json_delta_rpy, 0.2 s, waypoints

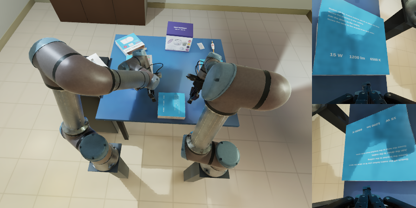R 358 -183 72, -48 31 -82, 87 0 -50, 0. L 358 49 70, -48 -30 -83, -87 0 50, 0. Camera -189 28 986, 49 1 -87, 5 -100 2

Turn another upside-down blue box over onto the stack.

{"right": {"position": {"x": -1.9, "y": 0.0, "z": -3.9}, "rotation": {"roll": -0.1, "pitch": -0.2, "yaw": -0.1}}, "left": {"position": {"x": -1.7, "y": -0.2, "z": -4.1}, "rotation": {"roll": -0.3, "pitch": -0.1, "yaw": 0.0}, "grip": 0.00}}
